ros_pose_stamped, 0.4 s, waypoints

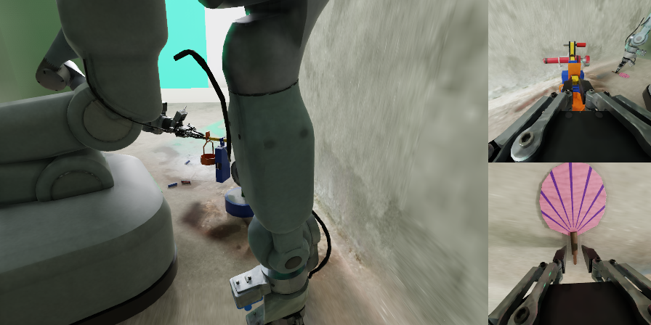R 168 -511 17, 18 -5 -98, 24 97 -1, 31. L 288 197 277, 52 -83 -17, -85 -53 0, 12. Camera -104 -749 558, 49 79 -36, 85 -52 0
right_pose: {position: {x: 0.1682, y: -0.5106, z: 0.0166}, orientation: {x: 0.120, y: 0.988, z: -0.015, w: 0.095}}
right_gripper: {position: 0.0305}
left_pose: {position: {x: 0.2877, y: 0.1974, z: 0.2771}, orientation: {x: 0.671, y: -0.370, z: 0.562, w: 0.312}}
left_gripper: {position: 0.0120}

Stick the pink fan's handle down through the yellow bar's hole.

right_pose: {position: {x: 0.1681, y: -0.5108, z: 0.0151}, orientation: {x: 0.116, y: 0.988, z: -0.015, w: 0.096}}
right_gripper: {position: 0.0000}
left_pose: {position: {x: 0.2876, y: 0.1972, z: 0.2772}, orientation: {x: 0.671, y: -0.371, z: 0.562, w: 0.312}}
left_gripper: {position: 0.0000}
